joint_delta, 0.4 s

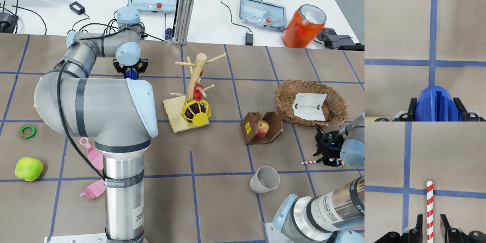R joints 47 -90 139 -139 -89 -137, 353 -516 51, 0 0 -100, 100 7 0, 25. L joints -90 -133 -73 -63 90 -3, 744 238 60, 0 0 -100, 5 -100 0, 48. Camera 1 199 954, 49 -16 -86, -8 -99 14

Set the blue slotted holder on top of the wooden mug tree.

R500500500500500500501 L475522539438500500459
